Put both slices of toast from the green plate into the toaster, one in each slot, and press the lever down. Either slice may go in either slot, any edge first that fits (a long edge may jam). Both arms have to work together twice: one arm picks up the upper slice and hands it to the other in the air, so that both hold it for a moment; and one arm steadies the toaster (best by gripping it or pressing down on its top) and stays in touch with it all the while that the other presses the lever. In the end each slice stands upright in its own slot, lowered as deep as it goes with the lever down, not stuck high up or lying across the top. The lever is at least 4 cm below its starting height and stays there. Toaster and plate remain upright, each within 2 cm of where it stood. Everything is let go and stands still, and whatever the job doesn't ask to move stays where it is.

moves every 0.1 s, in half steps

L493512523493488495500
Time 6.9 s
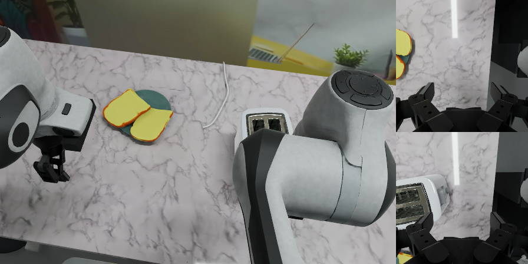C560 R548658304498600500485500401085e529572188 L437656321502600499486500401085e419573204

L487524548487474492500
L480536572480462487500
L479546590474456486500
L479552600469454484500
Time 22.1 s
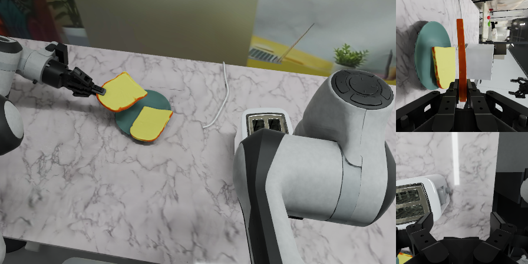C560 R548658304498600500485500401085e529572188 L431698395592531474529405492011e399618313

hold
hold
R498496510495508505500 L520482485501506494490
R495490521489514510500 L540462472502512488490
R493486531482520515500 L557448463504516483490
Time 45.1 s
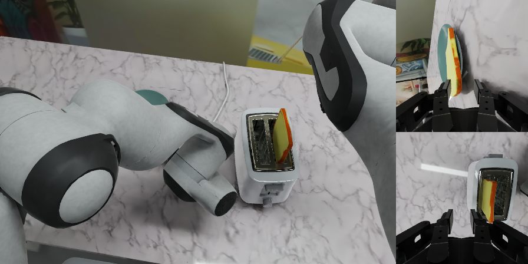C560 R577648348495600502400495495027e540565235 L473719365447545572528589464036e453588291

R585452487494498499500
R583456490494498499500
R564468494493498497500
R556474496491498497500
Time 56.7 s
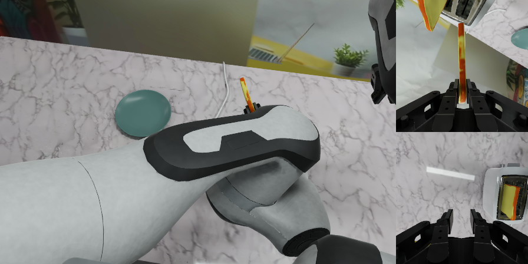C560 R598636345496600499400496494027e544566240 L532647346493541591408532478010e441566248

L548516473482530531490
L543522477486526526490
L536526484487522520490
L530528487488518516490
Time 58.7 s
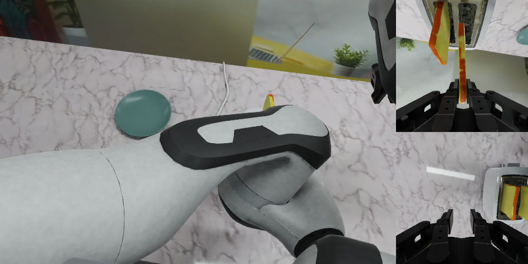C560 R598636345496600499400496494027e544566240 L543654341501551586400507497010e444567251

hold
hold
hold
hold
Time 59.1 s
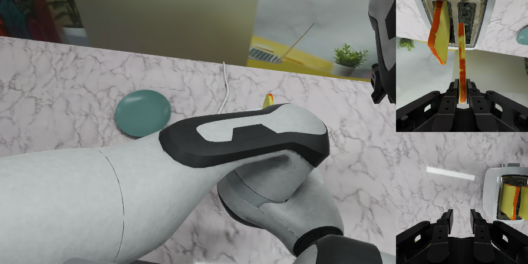C560 R598636345496600499400496494027e544566240 L543655341501551586400507497010e444567251

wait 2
L497506496
L497510494
L495516493
L493520493
L493524493498498500490
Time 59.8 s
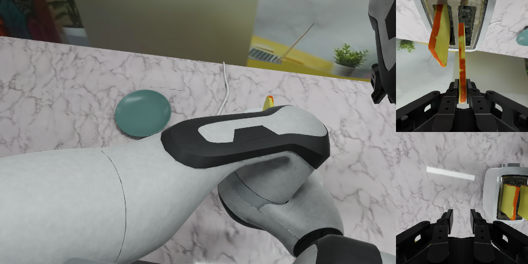C560 R598636346496600499400496494027e544566240 L543656341501552585400507498010e444567252

L493526495
L493522495
L493522497
L493522497
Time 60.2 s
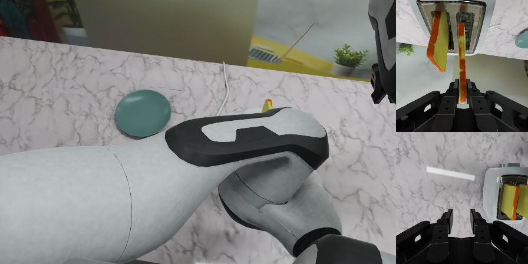C560 R598636346496600499400496494027e544566240 L543659340501553585400506498010e445567253

L493520497
L493520497
L493522497505498495490
L494520499505498495490
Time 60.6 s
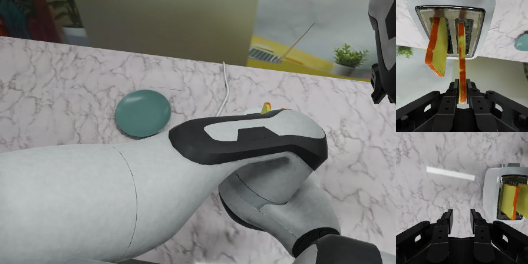C560 R598636346496600499400496494027e544566240 L542661340500554584400505497010e446568254

L496520499506500497490
L496518501508500497490
L498516500508500497490
L498518500507500495490
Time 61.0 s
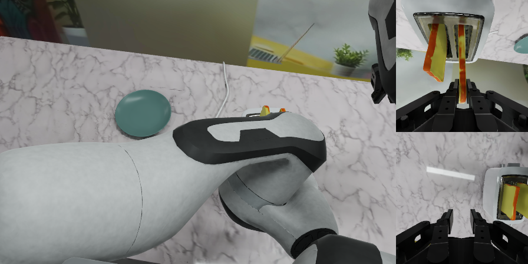C560 R598636346496600499400496494027e544566240 L542664340500555583400505497010e447568255

L498518500510500497490
L498516500510500497490
L496516501510500497490
L496516501510500497490
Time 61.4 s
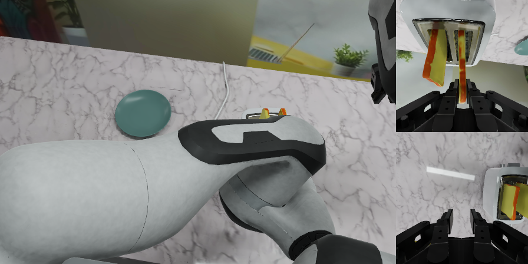C560 R598636346496600499400496494027e544566240 L543667340501555583400505497010e448569256

L496514501510498497490
L496516501510498497490
L496516503510498497490
L496514503510498497490
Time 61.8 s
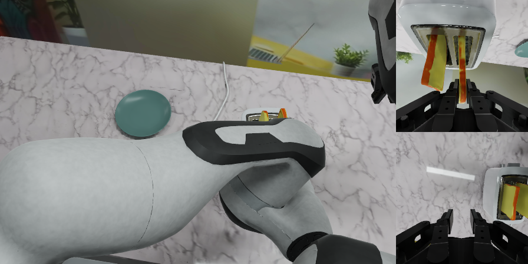C560 R598636346496600499400496494027e544566240 L542669340500555583400505497010e448569258

L496514501510500497490
L496514503510500497490
L496512503510500497490
L496516501510498497490
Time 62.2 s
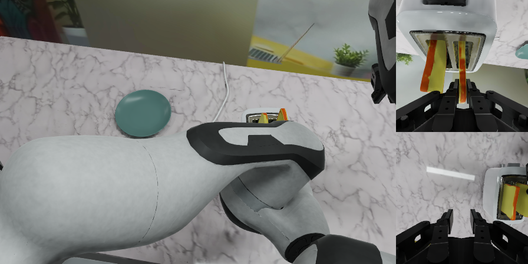C560 R598636346496600499400496494027e544566240 L543671340501555583400505497010e449570259

L496516501510498497490
L496514503510498497490
L496510503510500497490
L496504503510500497490
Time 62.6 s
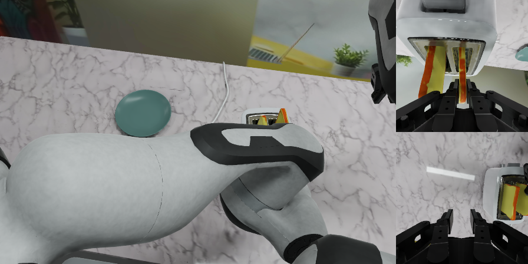C560 R598636346496600499400496494027e544566240 L542674340501556583400505497010e450570260

L496498503512500496490
L496496503512498496490
L496496503510498497490
L496498501510498497490
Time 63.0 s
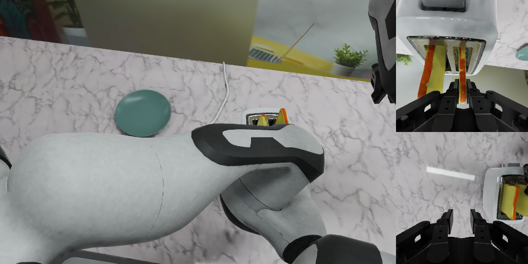C560 R598636346496600499400496494027e544566240 L542674340501555583400506497010e450570260

L498500498508500499490
L497500496506500499490
hold
hold
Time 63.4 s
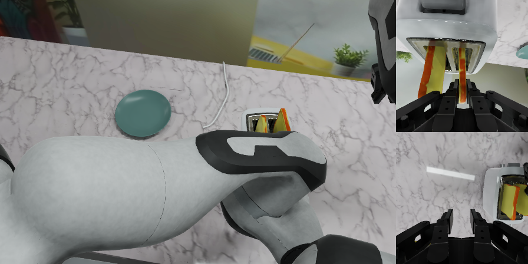C560 R598636346496600499400496494027e544566240 L542674340501552585400507497010e451570260

L499498504
L499498504
hold
R493508493508486499500 L502498500500500500517
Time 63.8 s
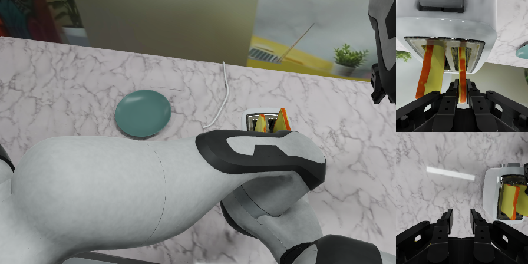C560 R598636346496600499400496494027e544566240 L542674340501552585400507497010e451570260

R486516488516472498500 L502498500500500500517
R480522485522464497500 L502472484500500500517
R472522476524464496500 L501446469500500500507
R465518467526464498500 L500420458
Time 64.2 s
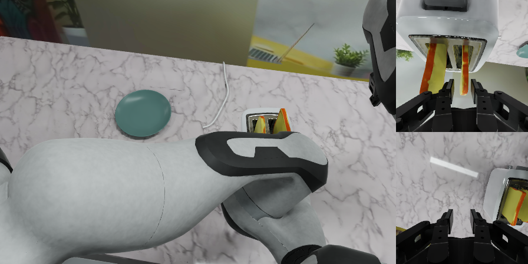C560 R599639347498600504402499481027e543565238 L542673339501551586400507497027e450570259

R465510469520474499500 L496430460
R460510465524470500500 L492426489485504496500
R458514466528466500500 L487432518471508492500
R463514471525470502500 L484450527469508495500
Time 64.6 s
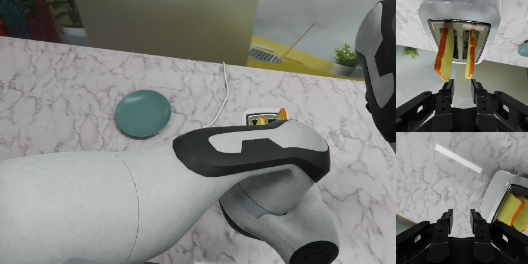C560 R596641344500599512406504466027e541564231 L545663336504555584401510498027e446568253

R461516467525470502500 L484442545468510491500
R459516470527468502500 L491436550466510489500
R460514474527470502500 L500440542466512489500
R459516470527468502500 L505430550468512487493
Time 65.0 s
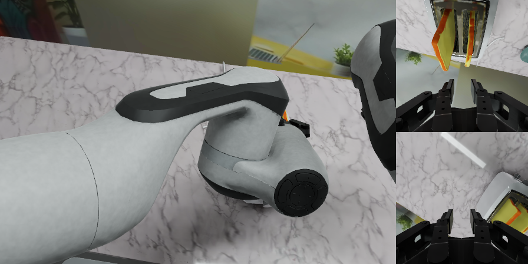C560 R594644342498598521413509451027e540564224 L542654344510569572401516499027e440566251

R459516468529468502500 L510426555467514485493
R459514470527468502500 L512430553469514484493
R459516468528466500500 L511430563467514483492
R456518466530462500500 L512432569465516481493
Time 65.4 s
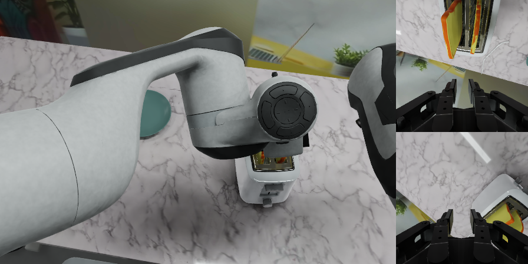C560 R591647339495595530423515438027e539564217 L543645352518580557403523500016e439566252

R459514470528468500500 L515444558471514482493
R456518466531466501495 L518462568469516480493
R455518466533462501495 L523482571463516479493
R452520465535456501492 L525518575456518478488
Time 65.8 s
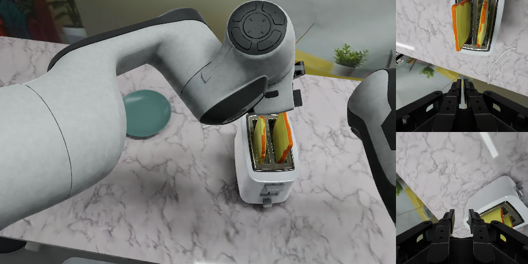C560 R589650337490592539436524427023e540565211 L543639359529587541405531501005e440567256

R450522461536454499500 L524544581456518478494
R450520463534458499495 L525568569461516480495
R450518465533462501500 L525582557467514481500
R453514469531466501500 L525582543471512482500
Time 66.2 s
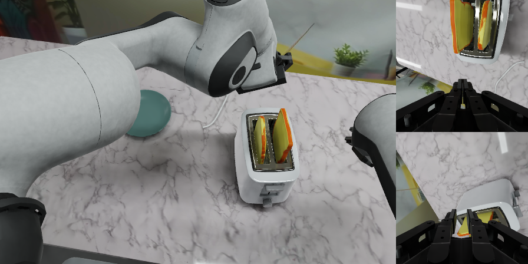C560 R585654333482587547454534418018e543567204 L543651368537590521408538499001e444571268

R455512472529470502500 L525578529477510483500
R458510474529470502500 L521574519479510483499
R456510476529470502500 L519572517481510483499
R461506480525478502500 L515548518487508484499
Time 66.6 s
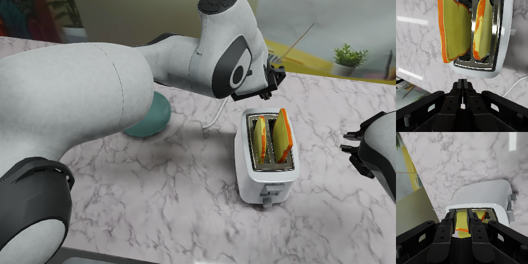C560 R583656330476583551467542416017e547569198 L544666369541591509409541497001e446575276

R459508480527476502494 L515550518490506485499
R454510479529470502494 L515554518492506485499
R456510478529472502494 L517548518494504485499
R452514475531468503500 L515546516496504484499
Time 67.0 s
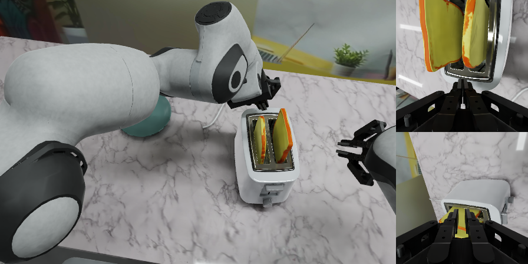C560 R581659328470579553480550416012e551571195 L545677368543590502410543497001e448579281

R447516473535462503500 L515540516498502484499
R443518472537458503495 L512530512500502486499
R439518471539454504495 L512522510502500488499
R435518471539454504492 L508506511502500488499
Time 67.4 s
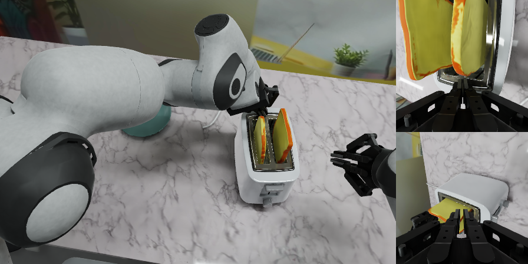C560 R578663325462574555497559419007e556574190 L546683367544590500410544496001e449581285

R433516472539452504500 L506496511504500489499
R431514474539450504495 L504492514504500489499
R429514474539450504500 L504490514504500489499
R431514474537450503500 L504490514504500489499
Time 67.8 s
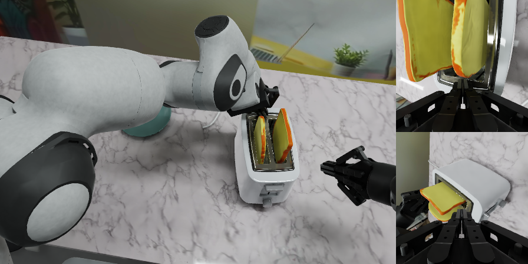C560 R573667321449566555516570431002e564579187 L546684367544590500410544496001e449581285

R431516474537450503500 L502490514504500489499
R429516474537450503500 L500494512503500491499
R430516476537450503500 L497496509
R430516478537450503498 L501498504
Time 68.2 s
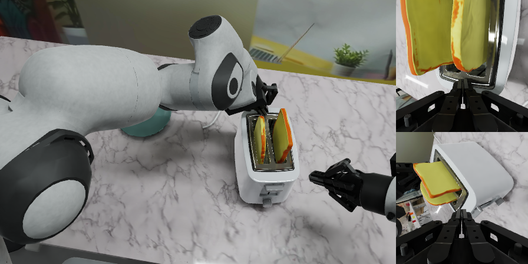C560 R567673317436559549534579449002e572584185 L546683369548588501413548497001e448581286

R433514482537448503498
R433512484537448503498e562552493 L504498499
R435512487537450503498e563550499
R438512489537450503498
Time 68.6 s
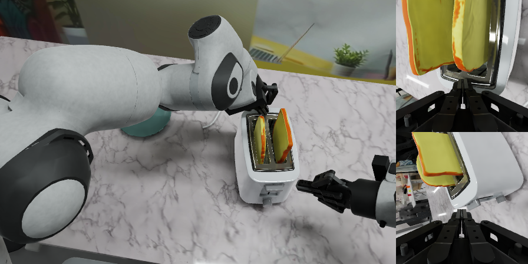C560 R561677314427555541545584468002e579588186 L546683369549587501413549497001e448581286

R438514489536450501498
R448504494529464504498
R451504497525468506498
R455504499523472507498
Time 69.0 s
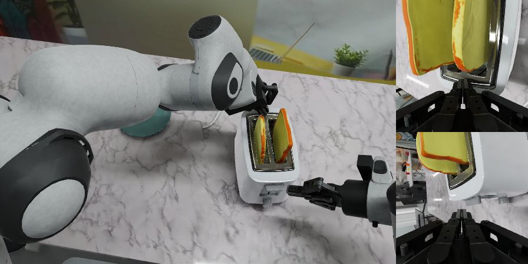C560 R556682313421553531552585489002e585591190 L546683369549587501413549497001e448581286

R460500500521478507498
R464500505517482508498
R467498507513488508498
R469500509511490508498
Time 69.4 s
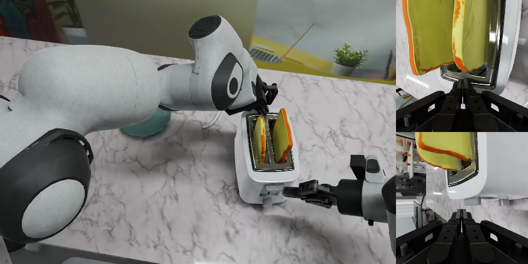C560 R554684313419552528553585496002e588592193 L546683369549587501413549497001e448581286

R471500510511492508498
R473502512511494508498
R474502516509496509498
R474500516509496509498
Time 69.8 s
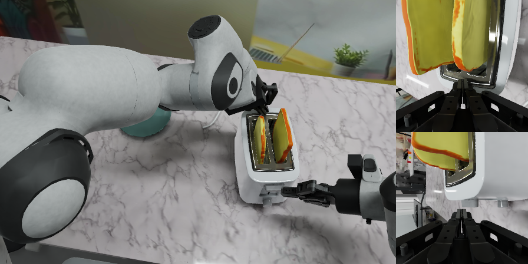C560 R554686314418551527553585497002e590593195 L546683369549587501413549497001e448581286

R474496514509496507498
R473494512511498506498
R475492508511498506498
R475492506511498506498
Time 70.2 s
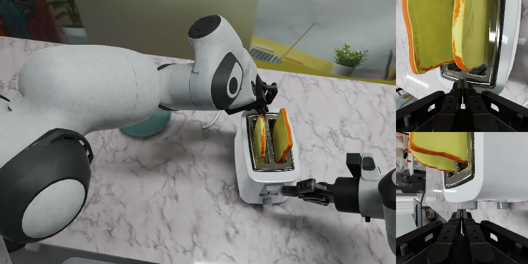C560 R554687315418551526553585498002e591594196 L546683369549587501413549497001e448581286

R475492506509498507498
R475490506509500507498
R477492506507500507498
R484494502505500505498
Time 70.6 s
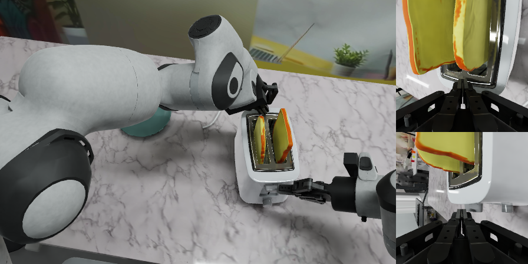C560 R551686315417548527551586501002e593596195 L546683369549587502413549497001e448581286

R492498499
hold
hold
R504502497
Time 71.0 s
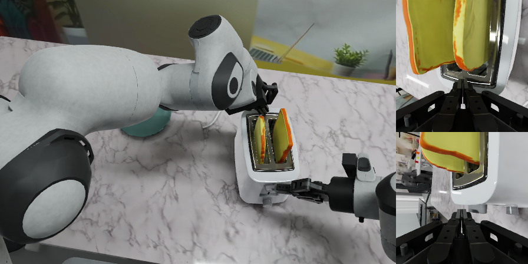C560 R550685316416546528549587503002e594599194 L546683369549587502413549497001e448581286

R504502497
R504502497
R504502497
R504502497
R504502497
R504502497
R504502497
R504502497
R504502497
R504502497
R504502497
R504502497
hold
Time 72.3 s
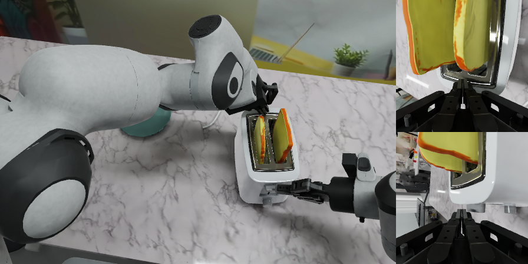C560 R551686315417548527550586502002e594597194 L546683369549587501413549497001e448581286

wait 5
L500504500
hold
hold
hold
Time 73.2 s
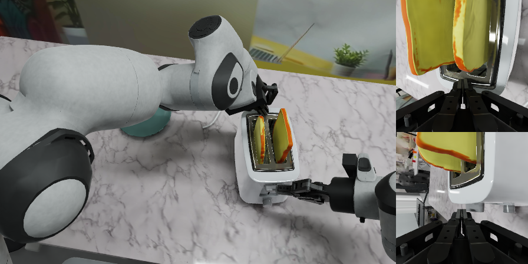C560 R551686315417548527551586502002e593597194 L546683369549587501413549497001e448582286

hold
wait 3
L500526500
L500528500
L500530500
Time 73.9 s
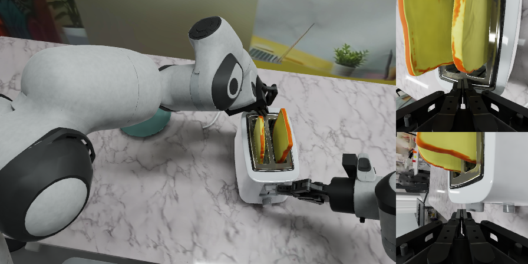C560 R551686315417548527550586502002e593597194 L546684369549587501413549496001e448582286

L500528500
L500530500
L500532500
L500532500
L500532500
L500534500
L500534500
L500536500
L500536500
L500538500
L500538500
L500538500
L500538500
L500540500
L500540500
R501500504 L500540500
R501502506 L500540500
R503504510 L500540500
R504506512 L500540500
R503512510 L500540500
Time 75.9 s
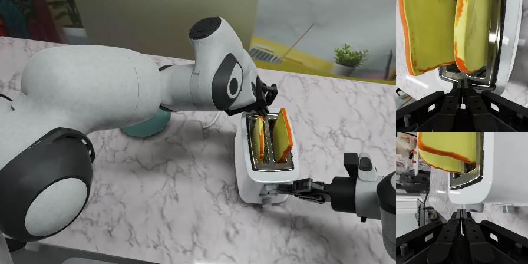C560 R552686316417548528550586501002e593597195 L546684369549587501413549496001e448582286

R500518510 L500540500
R497524509 L500542500
R498526510 L500542500
R498528510 L500542500
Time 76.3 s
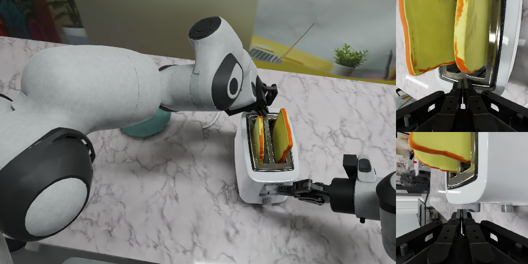C560 R552687315416547527549587500002e594598195 L546684369549587501413549496001e448582286

R500532512 L500542500
R501538510 L500542500
R501542510506500497498 L500542500
R501546510505500495498 L500540500
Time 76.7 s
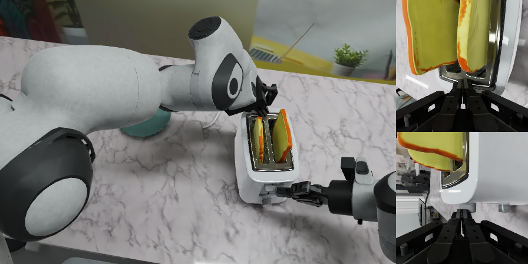C560 R551691315416546527548588500002e596599198 L546684369549587501413549496001e448582286

R501550510505500495498 L500540500
R501552508505498495498 L500540500
R501554508505498495498 L500540500
R501554508505498493498 L500540500
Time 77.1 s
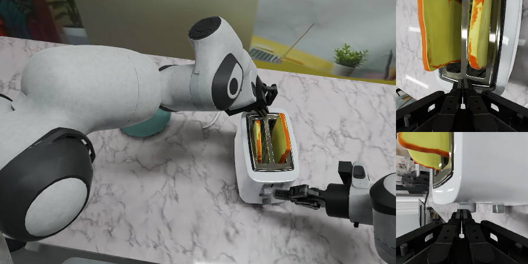C560 R551696315415546528547588500002e598600200 L546684369549587501413549496001e448582286

R501552506505498493498 L500540500
R501544506505498493498 L500540500
R501540506505496493498 L500540500
R501540504505496493498 L500540500
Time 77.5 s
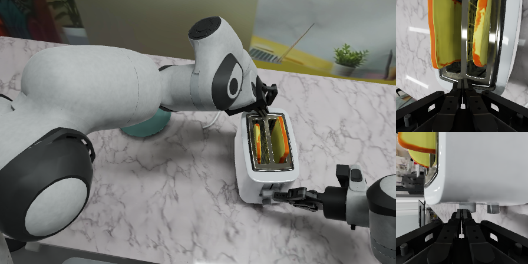C560 R551699315415545528547588499002e599601201 L546684369549587501413549496001e448582286

R501536504505496491498 L500540500
R501534504505496491498 L500540500
R501534504505496491498 L500540500
R501534504505496493498 L500540500
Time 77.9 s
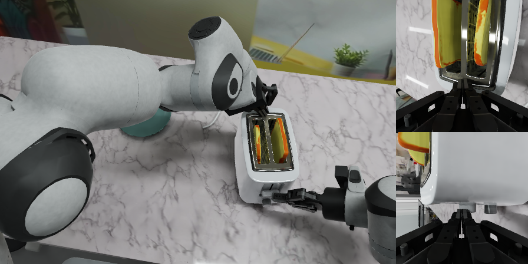C560 R551701315415545528547588499002e600602202 L546684369549587501413549496001e448582286

R501536504505496493498 L500538500
R501534504505496493498 L500538500
R501534504505498491498 L500538500
R501532504505498491498 L500538500
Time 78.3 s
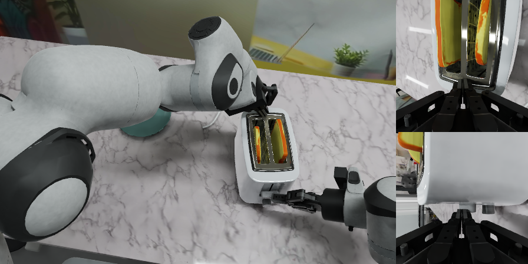C560 R551702315415545528547588499002e601603203 L546684369549587501413549496001e448582286

R501532504505496491498 L500538500
R501530504505496491498 L500538500
R501528504505496491498 L500538500
R501526504505496493498 L500538500
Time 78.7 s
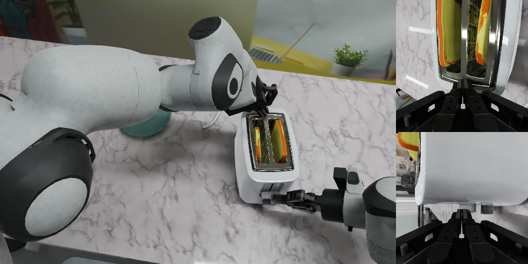C560 R551703315415546528547588500002e601603203 L546684369549587501413549496001e448582286

R501524504505496493498 L500538500
R501520506503498493498 L500538500
R501512506 L500538500
R501504506e506512497 L500538500
